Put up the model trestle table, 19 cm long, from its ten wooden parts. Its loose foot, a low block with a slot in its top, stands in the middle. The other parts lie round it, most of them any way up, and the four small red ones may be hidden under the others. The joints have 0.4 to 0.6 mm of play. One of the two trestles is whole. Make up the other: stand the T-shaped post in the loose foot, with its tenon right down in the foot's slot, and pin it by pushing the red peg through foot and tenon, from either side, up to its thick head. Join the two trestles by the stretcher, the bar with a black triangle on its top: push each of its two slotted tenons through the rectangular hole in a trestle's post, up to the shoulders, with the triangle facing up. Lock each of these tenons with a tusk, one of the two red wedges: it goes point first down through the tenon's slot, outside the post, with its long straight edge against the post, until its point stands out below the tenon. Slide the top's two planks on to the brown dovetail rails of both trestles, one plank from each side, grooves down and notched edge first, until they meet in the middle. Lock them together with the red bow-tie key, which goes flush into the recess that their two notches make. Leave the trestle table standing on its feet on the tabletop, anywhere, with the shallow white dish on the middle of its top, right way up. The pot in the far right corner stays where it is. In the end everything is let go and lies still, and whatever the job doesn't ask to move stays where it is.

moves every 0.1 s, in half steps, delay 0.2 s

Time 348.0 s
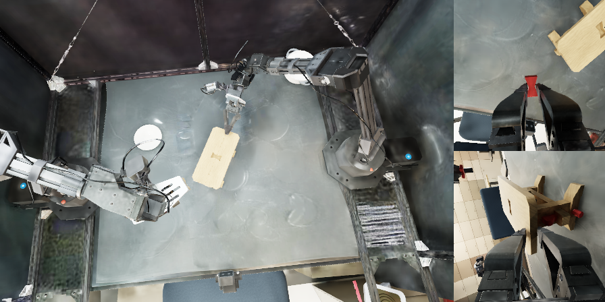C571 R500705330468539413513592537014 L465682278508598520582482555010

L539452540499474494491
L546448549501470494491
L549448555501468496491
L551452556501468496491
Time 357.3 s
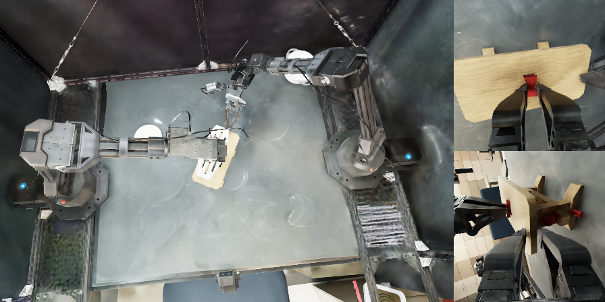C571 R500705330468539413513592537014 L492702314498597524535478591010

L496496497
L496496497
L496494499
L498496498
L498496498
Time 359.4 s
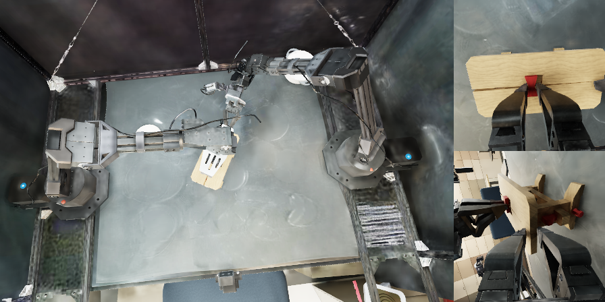C571 R499705330468539413513592536014 L490702311481598508537500593010

L508508517
L506506515
L504506513
L503504508
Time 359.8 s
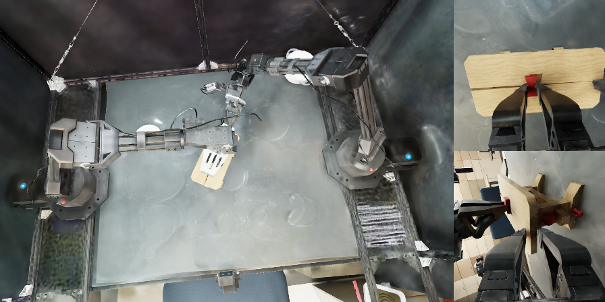C571 R500705330469539413513592537014 L490702312481598508537500593010

L501506508
L499506508
L499504506
L497506506
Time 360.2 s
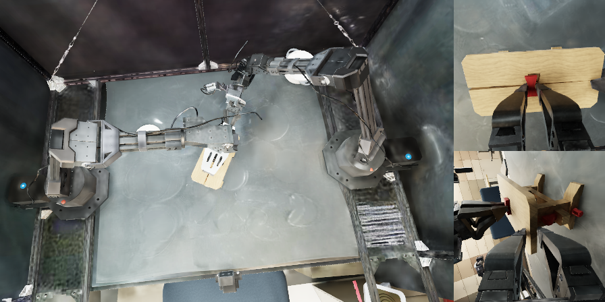C571 R500705330469539413513592537014 L491702313481598508537500593010

L499500504
L500496500
L500494500
L500490498
L502488500505500493491
L502488498510502487491
L502484498517502478491
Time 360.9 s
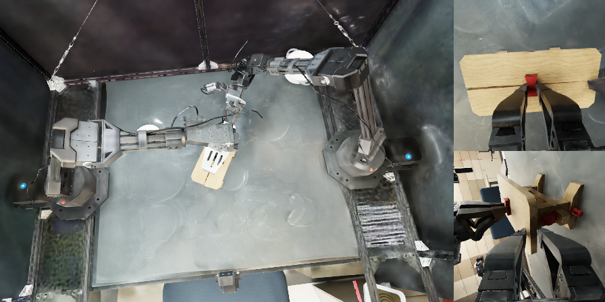C571 R500705330469539413513592537014 L491702314481598508536499593010

L504482499522504471491
L505482497520504474491
L504482488515504480491
L500486486510504489491
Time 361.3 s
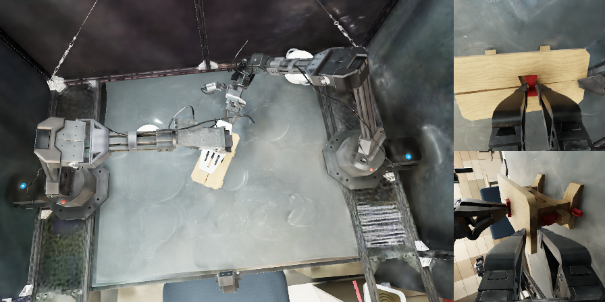C571 R500705330468539413513592537014 L492701316493598518535486592010

L498486484505504495491
L498488486
L498488484
L498488486
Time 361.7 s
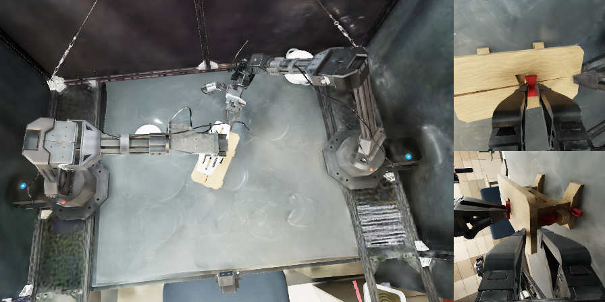C571 R500705330468539413513592537014 L492701316498597523535479591010

L496488483
L498490486
L499494492
hold
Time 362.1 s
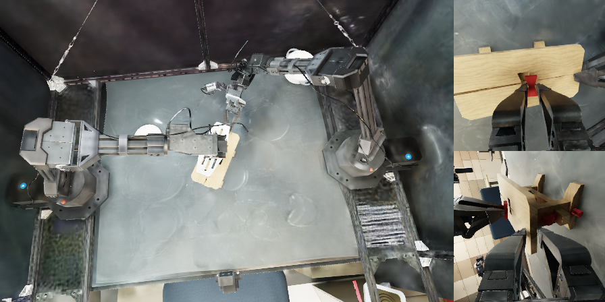C571 R500705330468539413513592537014 L492700315499597523536478591010

hold
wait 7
R500500500500500500516
R500498498500500500516
R500500500500500500512
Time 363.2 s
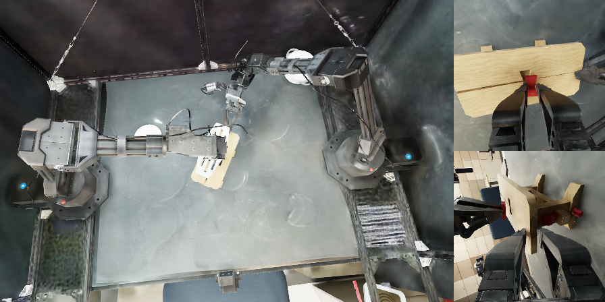C571 R500705330468539413513592537014 L492699314500597523536478591010

hold
hold
hold
hold
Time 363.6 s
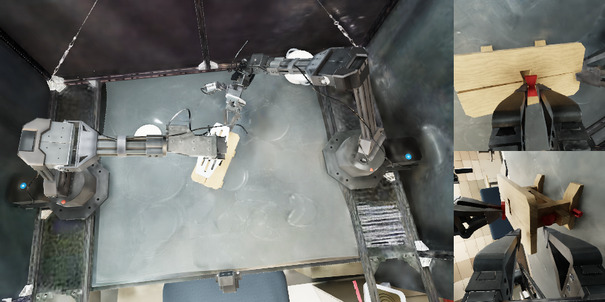C571 R500705330468539414513592537027 L492699314500597523536478591010

R503496506 L500494500
R506494513 L500488500
R512486530 L500466500500500498491
R518480545 L500448502501500494491
R530472549505504497529 L499428504499500490491
R539466542507508493529 L497418506500502486491
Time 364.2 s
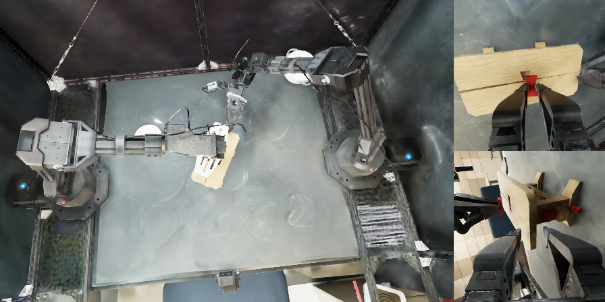C571 R501704332469538413513592536027 L491697314499597524535478591010

R540466530507508493517 L497424506502502486491
R550468515510508489500 L495424509502502484491
R558470504512510486500 L492420513502502482491
R563468501517512482500 L492414517503500480491
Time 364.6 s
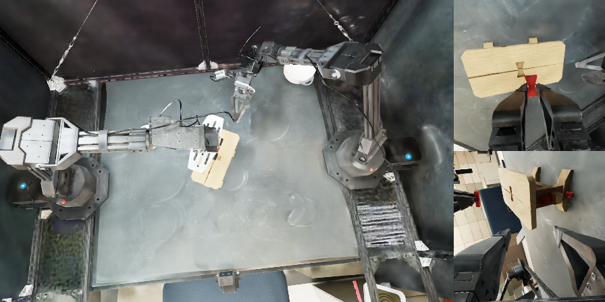C571 R508699339467543416518590539056 L490684314506597524534475591010

R546478500512510488500 L494438515502500484491
R547480498514512488500 L491440521502500484491
R555480496516514486500 L487434524502500484491
R563474497520516485500 L484424526502500482491
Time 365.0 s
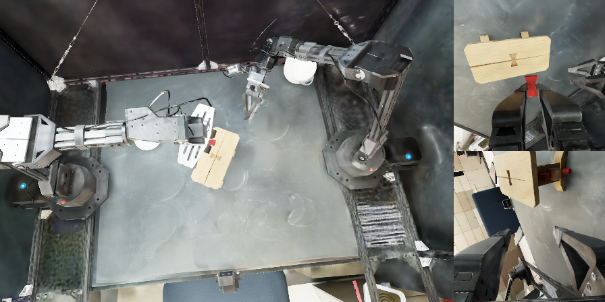C571 R517694338467552421527585544056 L488671315516595525532471590010

R546484500516510488500 L489446521504500486491
R549482497520512489500 L480450528504500488491
R560480492524516487500 L469450536504500488491
R553480495521514491500 L470462538503498492491
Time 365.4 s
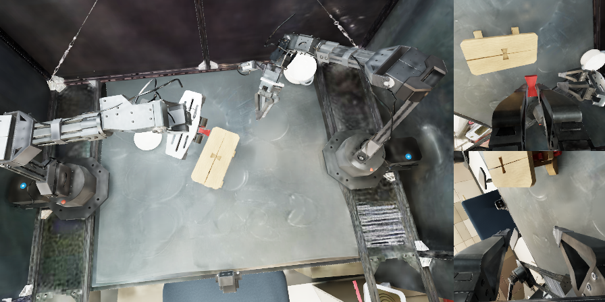C571 R526690337465562430536578551056 L485660318525593527529466589010

R551484495525516491500 L464506541501498504491
R556484492532518490500 L458544541500500516491
R543488494525514493500 L467544534500498514491
R535494493523510495500 L476558529498498518491
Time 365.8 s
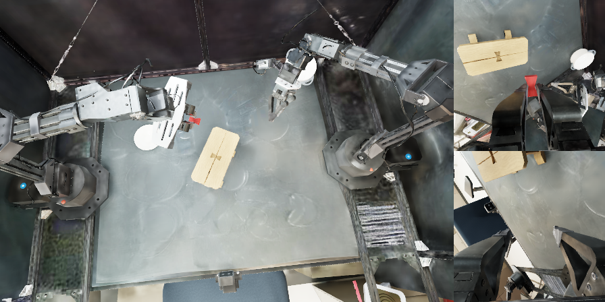C571 R535685335463574444545568559056 L479654323528592528528464589010

R530500490521510495500 L481574522497500522491
R532496488525510495500 L481590524496500526491
R521500491517508494500 L487578520497500522491
R522508489521506493500 L489580519495500523491
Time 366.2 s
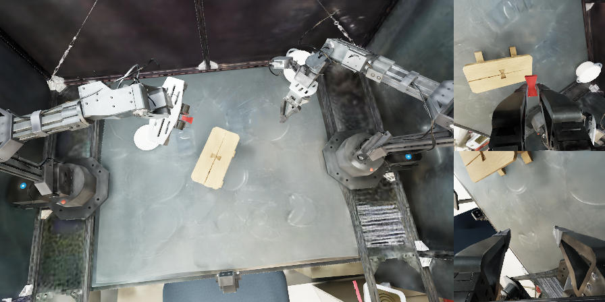C571 R542682333460582459550557565056 L474662326519594528531468589010

R524516485528506490500 L487590518494498525491
R520516485525504491500 L487584518495498523491
R513528478528498490500 L490568517495498520491
R506540471534494487500 L492558515496500516491
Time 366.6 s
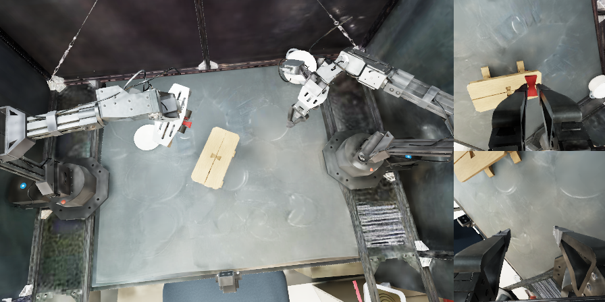C571 R547682330461588473554545571056 L471673328508596526534473590010

R486538458538486491500 L494544511496500512491
R470530453539480495500 L499530510499500508491
R450522455534478501500 L499524506499500508491
R436516455532478504500 L499522508499500506491
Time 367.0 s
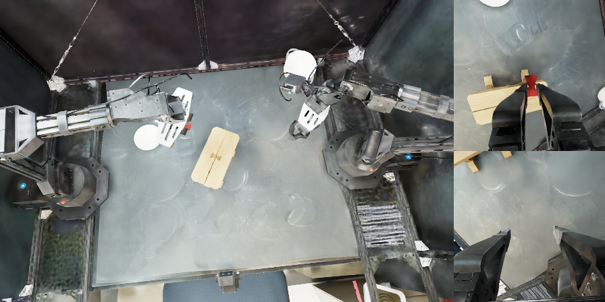C571 R548687324465593490553528580056 L470679329503597524535476591010

R444514470524484503500 L499522506499500506491
R435516475520488503500 L501520506
R425520475518492502500 L499516506
R418526468520492501500 L499510504
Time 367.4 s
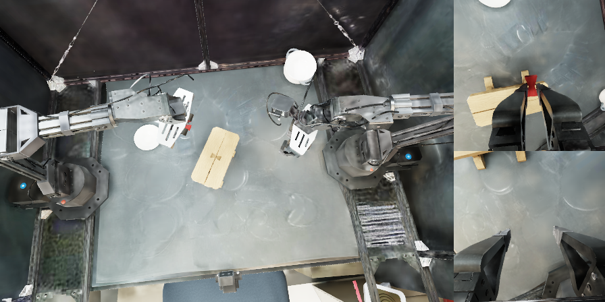C571 R540689316464593501542516589056 L470680329501597524536477591010

R416530468518492500500 L497504506
R413534470516494500500 L500502502
R413538472514496500500
R436528481510496501500
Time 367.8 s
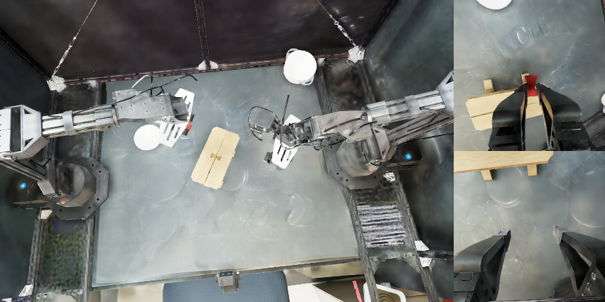C571 R529693311464593508539507592056 L470681330500597524536478591010

R440528482508496501500
R439532486508498501500
R440532484508498501500
R448528485506498501500
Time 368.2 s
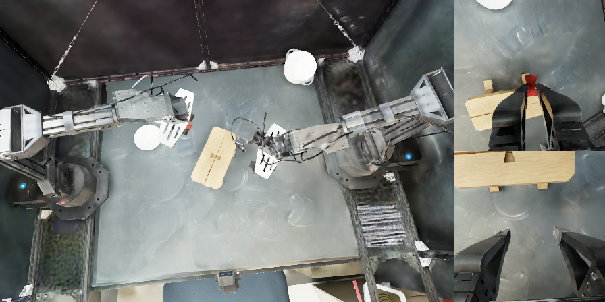C571 R519698308464592512537502593056 L470682330500597524536478591010

R461518491
R467518493504500503500
R468518496
R468518496
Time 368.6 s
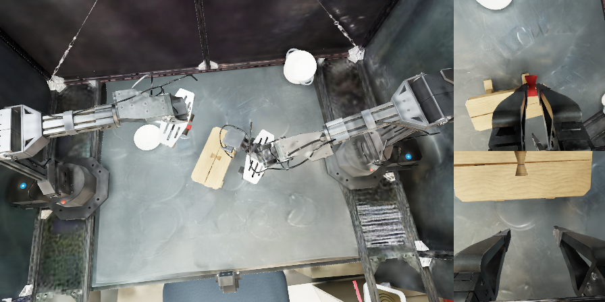C571 R512702306464592515536499593056 L470682330500597524536478591010

R470516496
R472514496
R476514499
R476514501
